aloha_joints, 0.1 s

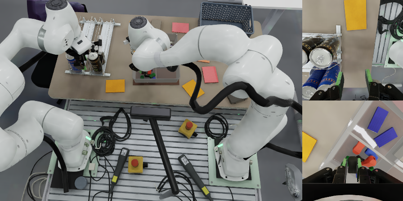R joints 40 15 15 -113 -6 129 20, 353 75 65, 0 0 -100, 64 -77 0, 19. L joints -16 -48 1 -154 2 106 69, 290 337 190, 0 0 -100, -99 -11 0, 46. Camera -281 -1 1082, 41 2 -91, 6 -100 1
[-0.277, -0.834, 0.026, -2.695, 0.036, 1.857, 1.202, 0.52, 0.697, 0.259, 0.264, -1.974, -0.102, 2.250, 0.341, 0.21]

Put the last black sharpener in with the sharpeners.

[-0.277, -0.834, 0.026, -2.695, 0.036, 1.857, 1.202, 0.52, 0.697, 0.261, 0.263, -1.981, -0.103, 2.260, 0.341, 0.03]
